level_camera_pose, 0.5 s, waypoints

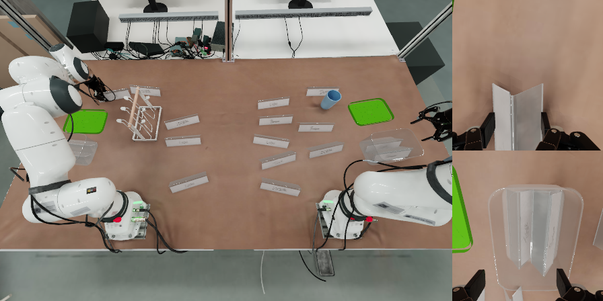R 890 749 371, -30 95 -6, 18 -1 -98, 88. L -781 928 723, 0 100 -1, -22 1 97, 60. Camera 936, -1 94 35, 100 1 0
R722687343470595494518499402088 L305732431500600499478501597060

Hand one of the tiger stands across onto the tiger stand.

R692683358473596496513500401088 L308701431500600499479501598020
